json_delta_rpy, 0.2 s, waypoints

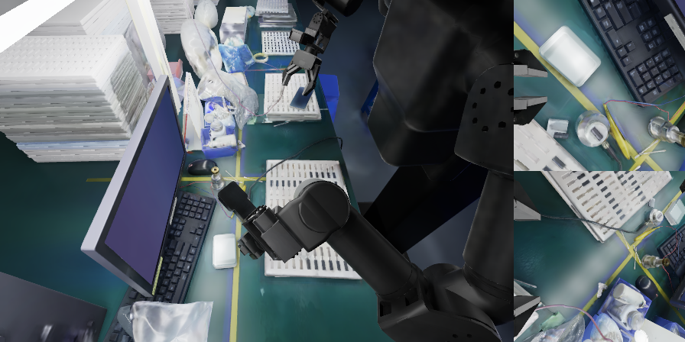R 188 -308 203, 38 37 -85, 71 -71 0, 81. L 353 189 91, 26 -30 -92, -71 -70 3, 23. Camera 334 431 681, -1 -62 -78, -100 3 -1

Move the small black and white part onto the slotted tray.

{"right": {"position": {"x": 0.0, "y": 0.0, "z": 0.1}, "rotation": {"roll": -0.1, "pitch": 0.3, "yaw": -0.1}, "grip": 0.77}, "left": {"position": {"x": -9.2, "y": -29.0, "z": -7.0}, "rotation": {"roll": 3.2, "pitch": 2.5, "yaw": 5.1}, "grip": 0.20}}
